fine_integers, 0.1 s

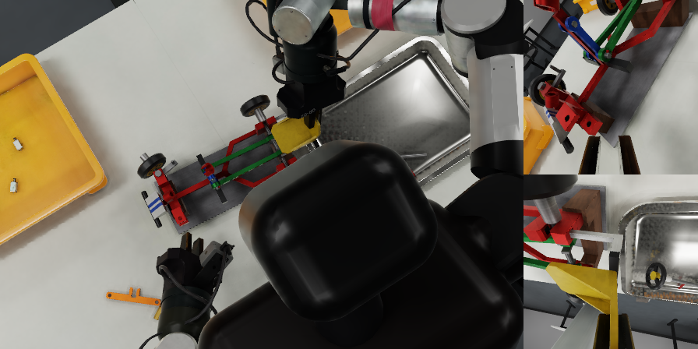R 302 -176 158, -49 20 -85, -8 -98 -19, 5. L 234 124 84, 72 -45 -53, -70 -47 -54, 16. Camera 89 63 1285, 15 -9 -98, -53 -85 0
30249,-17639,15824,-28427,430,7518,491,23431,12372,8436,-21749,15841,-14936,1564

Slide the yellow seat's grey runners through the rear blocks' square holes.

30342,-17151,15826,-28430,411,7501,0,23423,12375,8433,-21741,15848,-14937,1530
